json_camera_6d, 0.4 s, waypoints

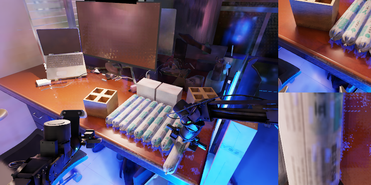R 176 232 691, -12 72 68, 83 45 -33, 41. L -205 148 583, 2 -9 100, 100 0 -2, 52. Camera 588, -1 -85 -53
{"right": {"position": [0.176, 0.232, 0.691], "rotation": [0.544, -0.522, 0.656, 0.830, 0.450, -0.330], "gripper": 0.041}, "left": {"position": [-0.205, 0.148, 0.583], "rotation": [0.000, -0.996, -0.090, 1.000, 0.002, -0.018], "gripper": 0.052}}

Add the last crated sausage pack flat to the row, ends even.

{"right": {"position": [0.223, 0.193, 0.752], "rotation": [0.557, -0.675, 0.484, 0.831, 0.443, -0.338], "gripper": 0.000}, "left": {"position": [-0.205, 0.148, 0.583], "rotation": [0.000, -0.996, -0.090, 1.000, 0.002, -0.018], "gripper": 0.052}}
